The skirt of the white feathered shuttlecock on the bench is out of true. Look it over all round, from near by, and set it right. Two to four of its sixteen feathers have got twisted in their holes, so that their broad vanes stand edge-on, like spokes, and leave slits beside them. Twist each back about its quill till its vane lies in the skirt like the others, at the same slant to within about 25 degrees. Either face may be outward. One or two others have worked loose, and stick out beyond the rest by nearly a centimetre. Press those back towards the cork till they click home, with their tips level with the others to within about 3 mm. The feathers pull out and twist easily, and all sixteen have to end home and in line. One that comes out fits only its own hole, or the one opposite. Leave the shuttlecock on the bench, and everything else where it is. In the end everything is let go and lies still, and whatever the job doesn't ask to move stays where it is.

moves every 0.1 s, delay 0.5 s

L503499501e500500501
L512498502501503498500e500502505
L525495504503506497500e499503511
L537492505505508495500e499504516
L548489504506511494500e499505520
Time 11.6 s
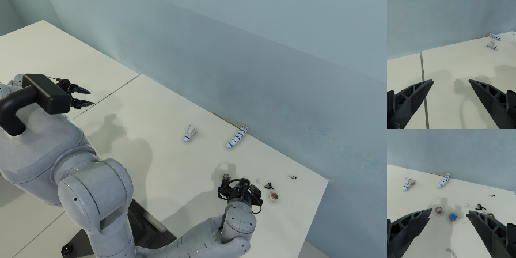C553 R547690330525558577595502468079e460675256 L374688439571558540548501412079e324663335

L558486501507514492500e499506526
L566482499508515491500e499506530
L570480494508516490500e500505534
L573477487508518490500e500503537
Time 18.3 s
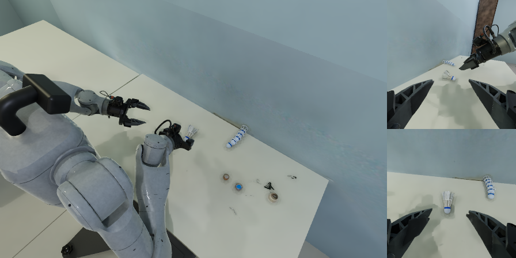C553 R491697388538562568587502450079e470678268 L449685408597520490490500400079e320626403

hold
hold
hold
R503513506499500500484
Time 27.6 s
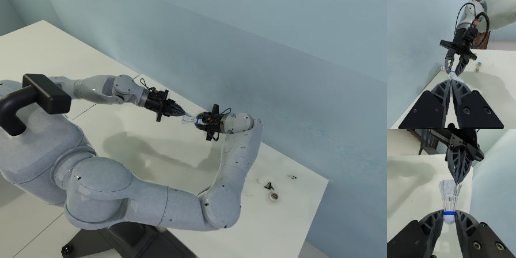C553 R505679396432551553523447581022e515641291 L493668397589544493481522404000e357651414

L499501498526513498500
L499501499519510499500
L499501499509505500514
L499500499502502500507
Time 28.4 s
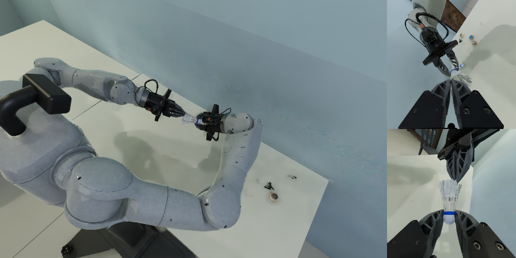C553 R505679396432551553523447582022e515641291 L493668397590544493457583465001e357637421

hold
L494498501
L489495501
L488495501497499499500
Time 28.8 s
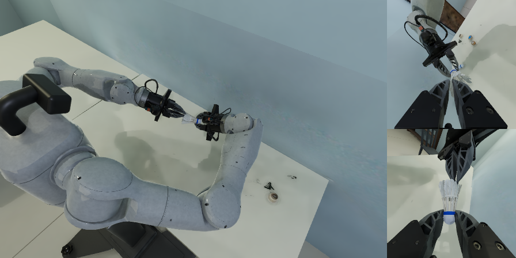C553 R505679396432551553523447582022e515641291 L493668396590544492456584467004e357636422

L490496500494498497500
L493505500484496494500
L495512499475495492500
L495520502466493490500
L495523502460492488500
L494526503460491488500
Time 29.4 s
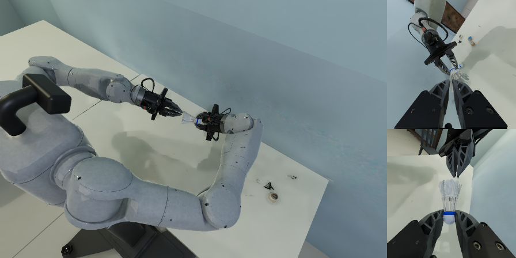C553 R505679396432551553523447582022e515641291 L489667397590543492457583464004e353636421

L494525502462491489500
L495521501469493491500
L496518501476495493500
L498511501487497496500
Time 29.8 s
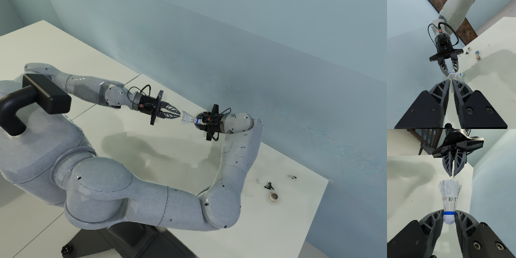C553 R505679396432551553523447582022e515641291 L488670396596524484472567431004e347641416

L500506500496499500500
hold
hold
hold
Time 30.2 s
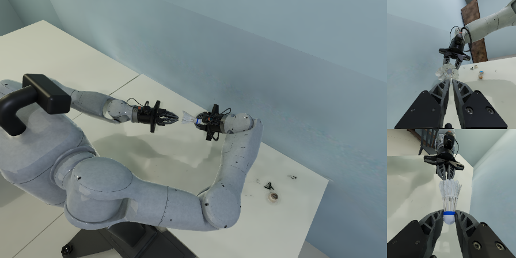C553 R505679396432551553523447582022e515641291 L486677396599500488488528405004e345650411

hold
hold
hold
hold
